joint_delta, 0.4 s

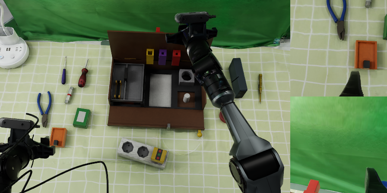R joints 24 124 -117 -30 21 33, 609 -67 272, 90 22 -38, 24 -97 -1, 16. L joints 12 55 -40 -10 45 19, 246 331 175, 57 0 -82, 1 -100 0, 57. Camera 11 9 1027, 42 3 -91, 7 -100 0

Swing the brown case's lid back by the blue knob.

R474623321620515366496 L500500500500500500501
